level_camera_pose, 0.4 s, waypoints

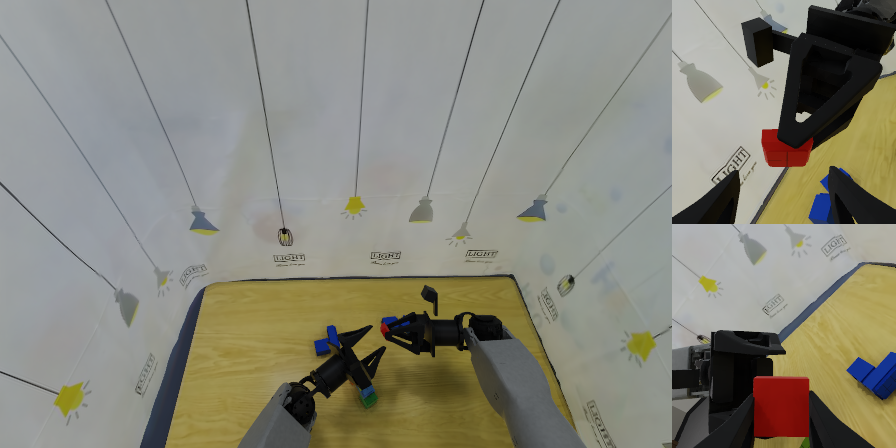R 128 734 295, -100 8 4, 9 71 70, 31. L 92 739 280, 79 -3 61, 52 57 -64, 54. Base. Camera 931, 1 77 64, 100 -1 0
R532684324400508504509571570031 L523685320579497561552557436054 B500500500

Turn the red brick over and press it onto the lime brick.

R532684324400508504509571570000 L526684323579496561552557436055
